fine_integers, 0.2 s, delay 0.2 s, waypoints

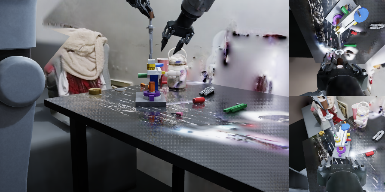R 478 -204 221, 12 68 -72, 88 -41 -24, 44. L 519 -58 340, 8 -72 -69, 99 11 1, 22. Camera -278 -1018 304, 61 76 -22, 78 -62 0
47801,-20396,22075,-21477,-12345,-6415,4424,51914,-5794,33960,16383,18153,-6925,2201

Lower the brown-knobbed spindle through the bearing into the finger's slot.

47843,-20430,22051,-21461,-12359,-6551,4506,51777,-5837,32942,16434,18140,-6925,1712
